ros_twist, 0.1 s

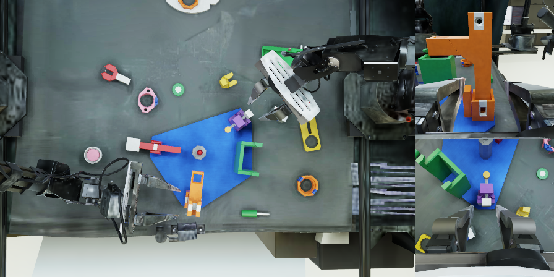R -36 -149 103, -31 39 -87, 79 61 0, 36. L -235 37 85, -14 -99 -3, -99 14 0, 48. Camera -122 0 852, 3 -6 -100, 0 -100 6

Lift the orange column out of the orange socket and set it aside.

right_twist: {linear: {x: 0.000, y: 0.000, z: 0.000}, angular: {x: 0.00, y: 0.00, z: 0.00}}
right_gripper: {position: 0.037}
left_twist: {linear: {x: 0.000, y: 0.000, z: 0.000}, angular: {x: 0.00, y: 0.00, z: 0.00}}
left_gripper: {position: 0.048}
